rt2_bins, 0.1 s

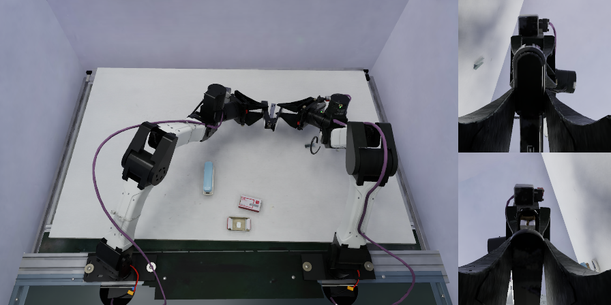R 492 -181 112, 62 76 -19, -38 7 -92, 31. L 482 -115 121, 45 -86 -25, 37 -8 93, 29. Camera -173 3 946, 51 0 -86, 0 -100 0

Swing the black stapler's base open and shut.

0 129 131 129 129 126 132 255 129 128 129 126 127 126 255
